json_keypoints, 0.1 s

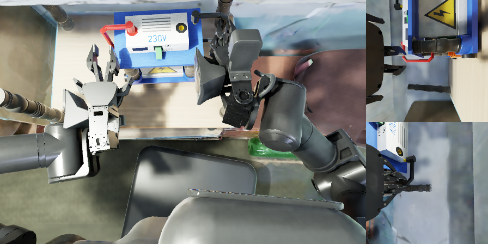R 479 -28 221, 97 9 -24, 9 -100 0, 10. L 412 257 203, 100 9 2, -9 100 3, 31. Camera 168 55 730, 16 1 -99, 5 -100 0
{"right": {"points": [363.0, -38.9, 250.1, 477.4, -12.8, 220.8, 480.2, -43.1, 220.6]}, "left": {"points": [292.5, 245.4, 200.0, 409.6, 281.9, 203.3, 414.4, 231.4, 201.9]}}

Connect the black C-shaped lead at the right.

{"right": {"points": [362.4, -30.3, 250.4, 477.4, -9.4, 221.3, 479.2, -29.3, 221.2]}, "left": {"points": [292.6, 245.2, 199.9, 409.6, 282.2, 203.2, 414.5, 230.9, 201.9]}}
